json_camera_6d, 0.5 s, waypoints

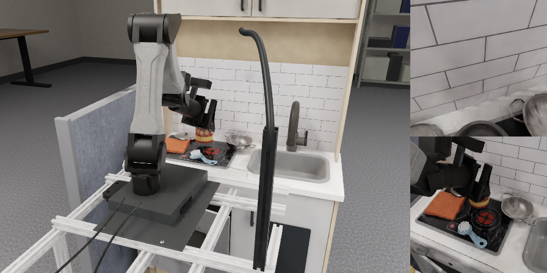R -2 -31 1161, 53 17 83, 80 22 -56, 62. Camera 554, 0 -92 -39
{"arm": {"position": [-0.002, -0.031, 1.161], "rotation": [0.279, -0.960, 0.013, 0.800, 0.225, -0.557], "gripper": 0.062}}

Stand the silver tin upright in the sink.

{"arm": {"position": [0.097, -0.019, 1.031], "rotation": [0.448, -0.860, -0.245, 0.241, 0.380, -0.893], "gripper": 0.049}}
